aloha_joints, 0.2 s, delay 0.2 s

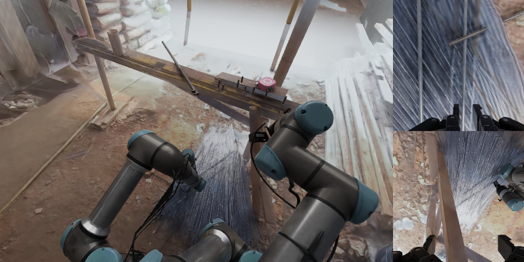R joints 46 -127 109 -95 -70 -42, 378 -304 731, 50 0 -87, -2 100 -1, 87. L joints 55 -27 95 -163 -92 16, 597 -23 39, 4 -7 -100, 78 63 -1, 22. Camera -88 -45 1284, 67 0 -74, 2 -100 2
[0.956, -0.476, 1.664, -2.840, -1.609, 0.272, 0.25, 0.795, -2.208, 1.910, -1.659, -1.214, -0.727, 1.00]

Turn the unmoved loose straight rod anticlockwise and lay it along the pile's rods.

[0.920, -0.447, 1.513, -2.702, -1.588, 0.264, 0.25, 0.795, -2.208, 1.910, -1.659, -1.214, -0.727, 1.00]
